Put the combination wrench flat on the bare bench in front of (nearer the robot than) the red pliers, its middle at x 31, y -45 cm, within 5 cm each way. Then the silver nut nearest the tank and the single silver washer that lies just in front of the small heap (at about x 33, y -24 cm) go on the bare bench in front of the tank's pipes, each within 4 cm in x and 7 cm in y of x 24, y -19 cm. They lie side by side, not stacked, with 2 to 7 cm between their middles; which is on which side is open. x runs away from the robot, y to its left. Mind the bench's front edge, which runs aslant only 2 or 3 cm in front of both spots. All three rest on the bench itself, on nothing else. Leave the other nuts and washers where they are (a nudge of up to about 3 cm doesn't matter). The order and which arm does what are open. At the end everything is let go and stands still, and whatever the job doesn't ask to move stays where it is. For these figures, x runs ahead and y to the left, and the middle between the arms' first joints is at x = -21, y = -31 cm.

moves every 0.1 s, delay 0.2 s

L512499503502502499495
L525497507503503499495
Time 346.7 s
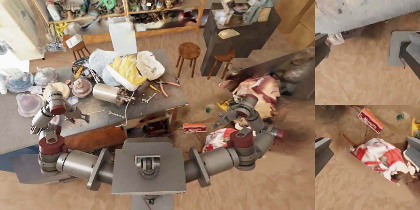C560 R612774376501596529574480564082e658729341 L376773370500600501600500503083e339726344

L540495511505505498489e514488519
L552493514507507497492e517484522
L553493515507508497487
L555492515507508496491
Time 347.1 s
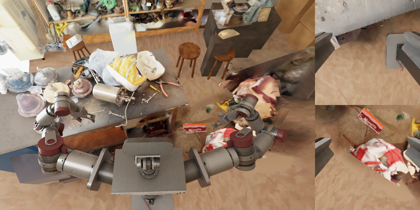C560 R612774376501596529574480564082e658729341 L390772374502600507600498497071e345724350

L556492515507508496487
L557493514507508497492e532489521
L557493514507508497488e532487519
L556492515507508497492
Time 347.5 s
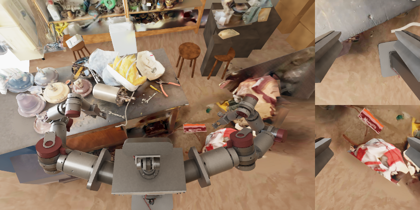C560 R612774376501596529574480564082e658729341 L414769380508598516599495485056e358721359

L556493516507508496488
L555495517508508496492
L553499520508508497489
L553502524508509497493
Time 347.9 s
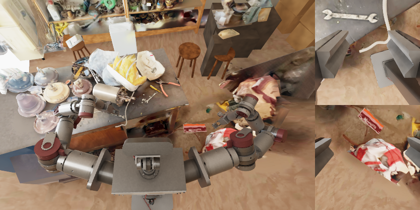C560 R612774376501596529574480564082e658729341 L436767388515596526596492473042e371718365

L550505528508508496491
L547508530508508496494
L543512534508509496493
L540515536508509496500
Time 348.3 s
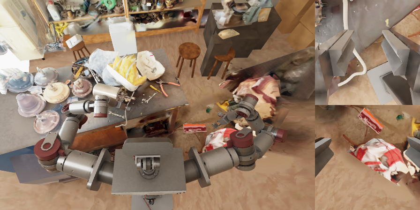C560 R612774376501596529574480564082e658729341 L457769400523591534591492460030e381719367

L536519538508508496495
L533521540508508496500
L530522541508508496500
L530522541508508496500
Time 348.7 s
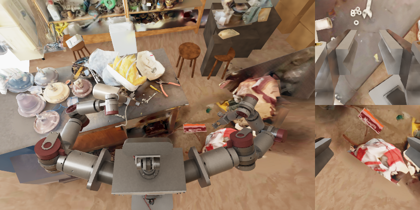C560 R612774376501596529574480564082e658729341 L473776417533585541584493446024e385722366

L530522541508508497495
L530522541508508497495
L523527528505505497500
L514531514
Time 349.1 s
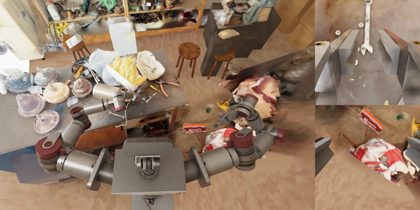C560 R612774376501596529574480564082e658729341 L485785436543577547576497435020e390726364

L508524506
L505516502
L502508501
L501502501
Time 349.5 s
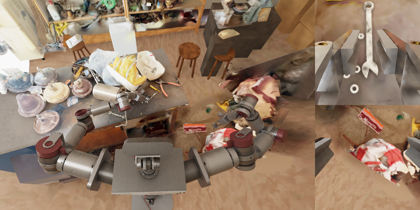C560 R612774376501596529574480564082e658729341 L489795439544576547576496435020e395728363

hold
hold
hold
L504508503
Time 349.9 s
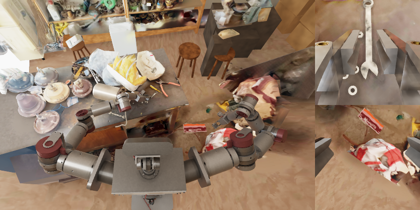C560 R612774376501596529574480564082e658729341 L489796439544576547576496435020e397729362

L507516505
L507516503
L505514501
L503509500
L502506500
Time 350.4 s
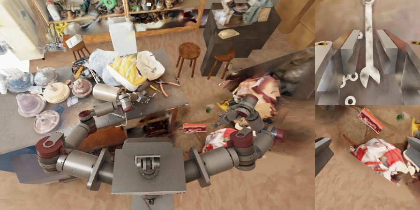C560 R612774376501596529574480564082e658729341 L491802441544576547576497435020e400730361

L501503501
hold
hold
hold
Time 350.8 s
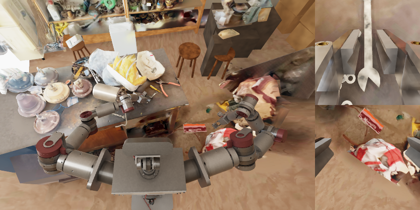C560 R612774376501596529574480564082e658729341 L492804441544576547575496435020e401730360

L500501500
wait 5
L500502500
L500502500
hold
hold
hold
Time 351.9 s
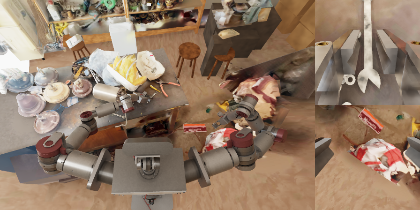C560 R612774376501596529574480564082e658729341 L492804442545576547575497434020e401731360

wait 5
L500501499500500500479
L500501499500500500479
L499502499500500500491
L499501500500500500491
L498501500500500500491
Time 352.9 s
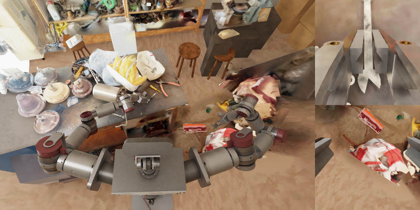C560 R612774376501596529574480564082e658729341 L492804442545576547575497434009e401731360

hold
hold
hold
hold
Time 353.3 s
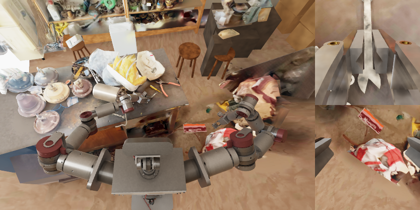C560 R612774376501596529574480564082e658729341 L492804442545576547575497434009e401730360

L501490500
L502479500
L519482492500504500491
L535489484500509499491
L546494478500511499491
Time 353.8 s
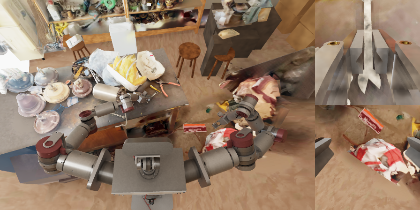C560 R612774376501596529574480564082e658729341 L494799440545576546574497432009e403729361

L548496477500511499491
L548496476500511499491
L546497478500510499491
L532504484499506499491
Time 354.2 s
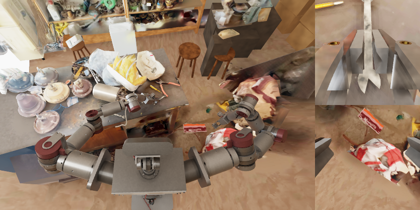C560 R612774376501596529574480564082e658729341 L513798431553576538561497421009e414725359

L519511489499502499491
L508513495
L503511497
L502506498
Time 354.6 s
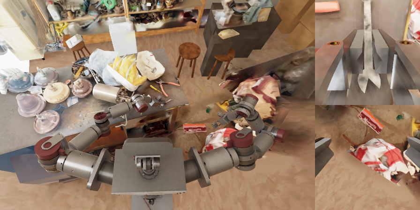C560 R612774376501596529574480564082e658729341 L522802427556576534556497417009e425723355

hold
Le498497503
Le497497503
hold
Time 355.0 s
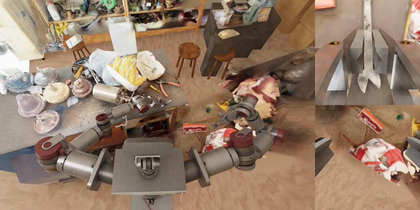C560 R612774376501596529574480564082e658729341 L523803427556575535556497417009e427723353

hold
hold
L499500500500500500514
L499500500500500500510
L499500500500500500507
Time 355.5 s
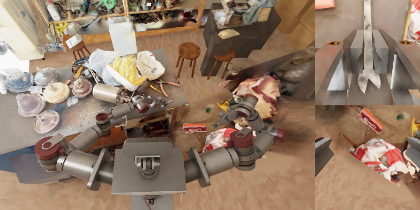C560 R612774376501596529574480564082e658729341 L523803427556575534556496417011e427723354

hold
hold
hold
hold
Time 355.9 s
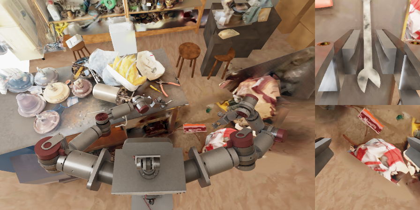C560 R612774376501596529574480564082e658729341 L523803427556575534556496417018e426723354

hold
L500489501
L499477501
L488480503499493498500
L478488504499487496500
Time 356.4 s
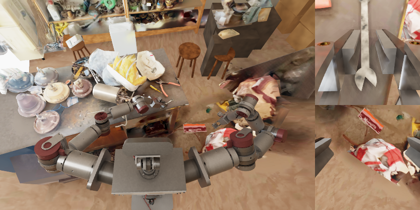C560 R612774376501596529574480564082e658729341 L523799426556576534556495417018e422723356

L470496504500486497500
L469500503499484497500e468511507
L471501502499484497500e474513502
L471501502499484497500
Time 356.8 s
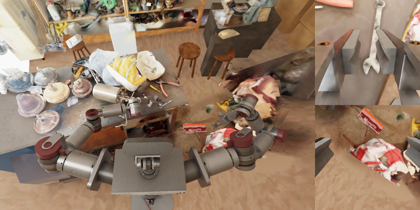C560 R612774376501596529574480564082e658729341 L513795426552573544574487434018e409726361

L471501501498484496500
L472501500498484496500
L472501500498483496500
L473501499498484496500
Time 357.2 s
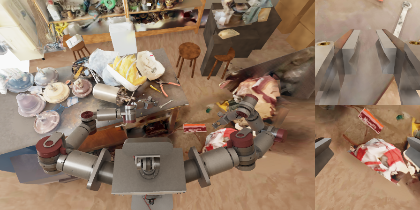C560 R612774376501596529574480564082e658729341 L501795427544572554587481455018e401732359

L473501499498484496500
L473500499498483496500
L473500499497483496500
L474500499497483495500
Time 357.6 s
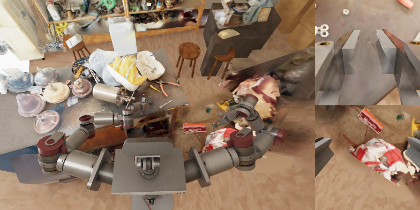C560 R612774376501596529574480564082e658729341 L489795427533571562594474480018e398738356

L474500498498483495500
L474501498498484496500
L476501499498485496500
L477502500498485496500
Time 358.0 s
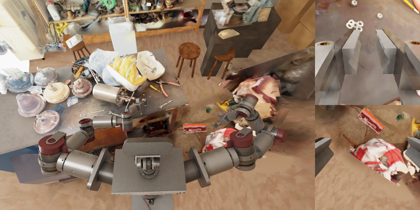C560 R612774376501596529574480564082e658729341 L477794426521571567594466506018e397742353

L488508507498491498500
L499514512499497499500
L502511509
L503508505
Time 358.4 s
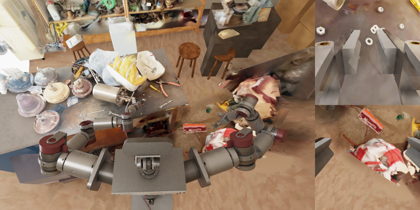C560 R612774376501596529574480564082e658729341 L471798429514572568591463521018e398743351

L502504502
hold
hold
hold
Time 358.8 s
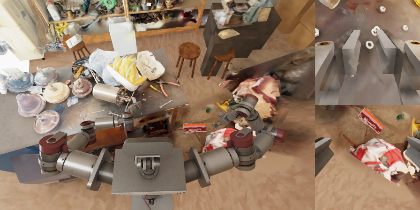C560 R612774376501596529574480564082e658729341 L472800430514572568590463521018e399743351

L504501502500500500493
L508502503500500500493
L510501503500500500491
L510501503500500500494
L508502503500500500491
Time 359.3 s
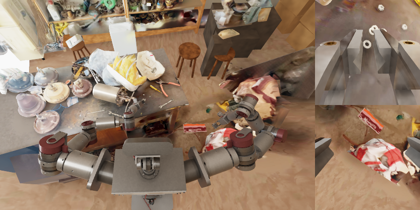C560 R612774376501596529574480564082e658729341 L474801431514572568591463521009e401743351

L506503502500500500495
L503503502
L501504502
L500502501
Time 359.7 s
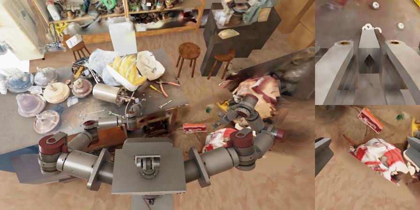C560 R612774376501596529574480564082e658729341 L476802432514572568591463521000e404742351

hold
hold
hold
L500501500
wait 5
L500501497
L500502494
L499502492
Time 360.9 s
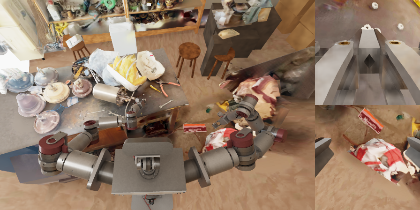C560 R612774376501596529574480564082e658729341 L477802433514572569590463521000e404742351

L498502491
L498502490
L498502489
L498502488
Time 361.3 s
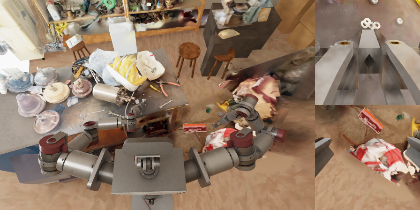C560 R612774376501596529574480564082e658729341 L477802429514571569590462520000e403744350

L497501488
L497501489e495500501
L498502489e495500501
L497501489
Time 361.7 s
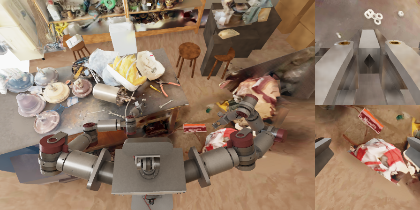C560 R612774376501596529574480564082e658729341 L476802425514571569590462520000e402745349

L497501488
L498502489
L498502489
L498501488
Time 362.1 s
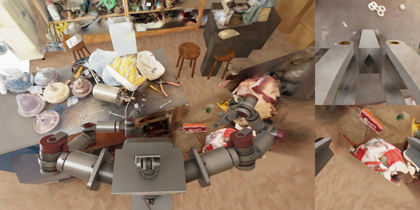C560 R612774376501596529574480564082e658729341 L476802420514571569590462520000e400746348

L498502488
L497502489
L497501488
L498501488
